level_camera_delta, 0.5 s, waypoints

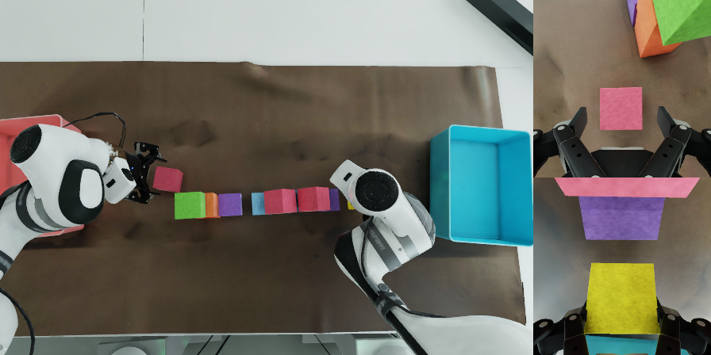R 296 819 52, 28 96 2, -7 0 100, 61. L -261 802 103, 34 94 -5, -15 1 -99, 87. Camera 899, 3 99 13, 100 -3 0

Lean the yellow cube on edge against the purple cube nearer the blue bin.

R498499498500500500460 L499500501500500501501
